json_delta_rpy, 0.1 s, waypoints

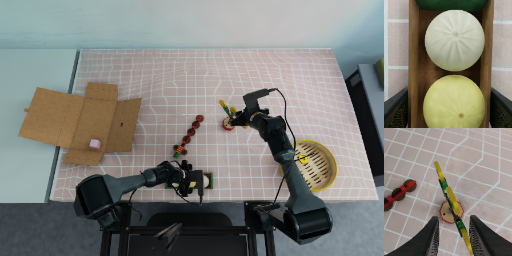R 360 -207 221, 56 19 -81, 32 -95 0, 28. L 135 -11 23, 0 -32 -95, -100 0 0, 68. Camera 6 -21 1016, 35 0 -94, 0 -100 0

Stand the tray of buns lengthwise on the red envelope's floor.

{"right": {"position": {"x": -0.2, "y": -0.2, "z": -0.3}, "rotation": {"roll": -0.2, "pitch": -0.2, "yaw": 0.0}}, "left": {"position": {"x": 0.0, "y": 10.0, "z": 70.0}, "rotation": {"roll": 0.8, "pitch": 0.1, "yaw": 0.8}, "grip": 0.63}}
